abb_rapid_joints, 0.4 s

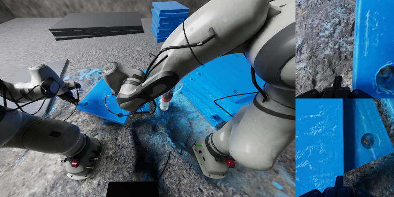R joints 52 15 15 -122 -18 136 98, 254 128 153, 15 -6 -99, -33 -94 1, 0. L joints -10 -11 44 -166 24 158 28, 302 556 86, 2 1 -100, -28 -96 -2, 0. Camera -106 2 721, 59 0 -81, 0 -100 0
T_ROB_R: MoveAbsJ [51.6,14.6,14.8,-122.2,-18.1,135.8,97.8], vmax, fine, tool0;
T_ROB_R: g_MoveTo 0.3;
T_ROB_L: MoveAbsJ [-9.8,-10.9,44.3,-166.0,23.9,158.1,27.5], vmax, fine, tool0;
T_ROB_L: g_MoveTo 0.3;

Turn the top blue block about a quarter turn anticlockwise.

T_ROB_R: MoveAbsJ [52.7,15.5,20.2,-121.6,-7.5,136.7,95.0], vmax, fine, tool0;
T_ROB_R: g_MoveTo 0.0;
T_ROB_L: g_MoveTo 0.2;
